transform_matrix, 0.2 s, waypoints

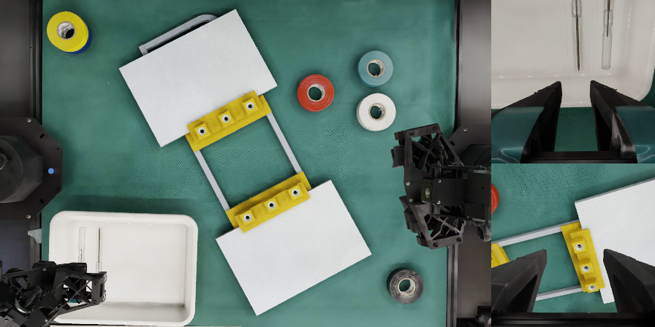R -2 -218 278, 0 0 -100, -98 -22 0, 39. L -175 306 136, 0 0 -100, 3 100 0, 21. Camera 33 20 884, -2 -2 -100, 2 -100 2
right matrix: 0.221 -0.975 -0.003 -0.002 -0.975 -0.221 0.001 -0.218 -0.002 0.003 -1.000 0.278; gripper: 0.039
left matrix: -1.000 0.030 -0.004 -0.175 0.030 1.000 0.000 0.306 0.004 0.000 -1.000 0.136; gripper: 0.021

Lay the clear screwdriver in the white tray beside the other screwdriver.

done
